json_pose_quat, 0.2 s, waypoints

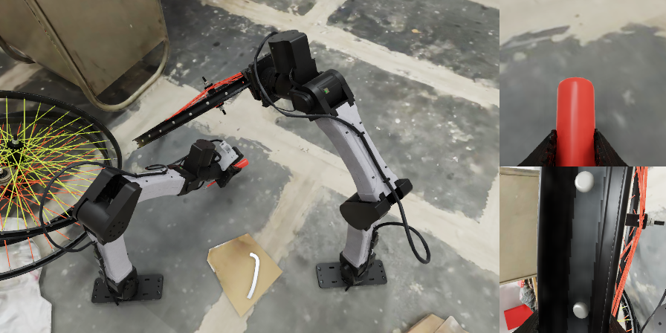R 393 -54 430, 71 51 -49, -40 -28 -87, 25. L 355 -6 60, 40 -68 -61, -86 -51 0, 23. Camera -158 -33 959, 50 -2 -87, -6 -100 -2
{"right": {"position": [0.393, -0.054, 0.430], "rotation": [0.452, -0.767, 0.393, -0.230], "gripper": 0.025}, "left": {"position": [0.355, -0.006, 0.060], "rotation": [0.218, 0.779, -0.445, 0.383], "gripper": 0.023}}

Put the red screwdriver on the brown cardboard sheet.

{"right": {"position": [0.396, -0.053, 0.428], "rotation": [0.451, -0.767, 0.393, -0.232], "gripper": 0.021}, "left": {"position": [0.314, 0.016, 0.079], "rotation": [0.188, 0.813, -0.393, 0.387], "gripper": 0.000}}
